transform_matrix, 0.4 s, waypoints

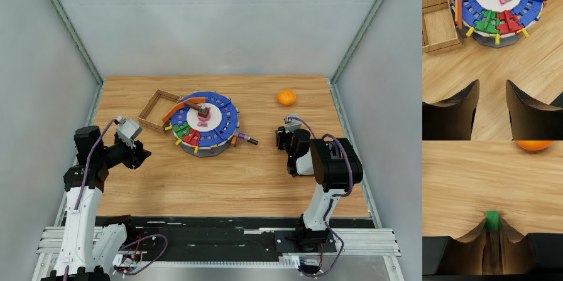R 427 -268 18, 92 17 -34, 18 -98 0, 17. L 245 238 214, 68 -56 -47, -64 -77 0, 39. Camera -142 -3 941, 50 2 -86, 2 -100 -2
right matrix: 0.338 0.182 0.923 0.427 0.066 -0.983 0.170 -0.268 0.939 0.003 -0.344 0.018; gripper: 0.017
left matrix: 0.359 -0.638 0.681 0.245 -0.300 -0.770 -0.563 0.238 0.884 -0.002 -0.468 0.214; gripper: 0.039

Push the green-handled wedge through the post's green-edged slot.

right matrix: 0.356 0.215 0.909 0.418 0.057 -0.976 0.209 -0.261 0.933 -0.022 -0.360 0.071; gripper: 0.000
left matrix: 0.152 -0.780 0.608 0.236 -0.356 -0.617 -0.702 0.191 0.922 -0.110 -0.372 0.185; gripper: 0.040
